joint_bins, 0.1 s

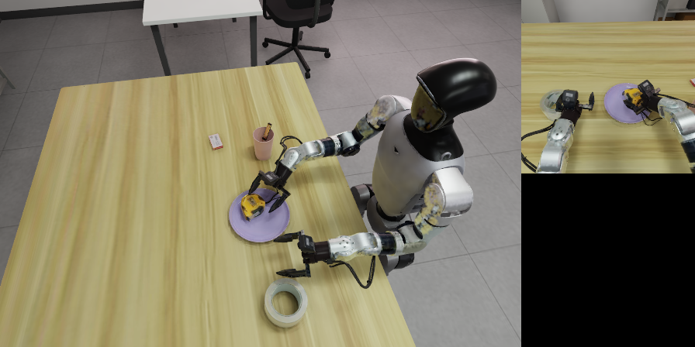R joints -28 -12 8 10 0 38 30, 387 -63 68, 69 49 -53, -59 81 -2, 84. L joints -6 5 -1 -7 -2 19 -5, 371 137 105, 98 -11 -19, 11 99 3, 84. Camera 469 428 904, -10 -58 -81, -99 16 0

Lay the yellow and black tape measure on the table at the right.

126 128 127 129 128 132 127 255 129 128 127 125 128 131 127 255
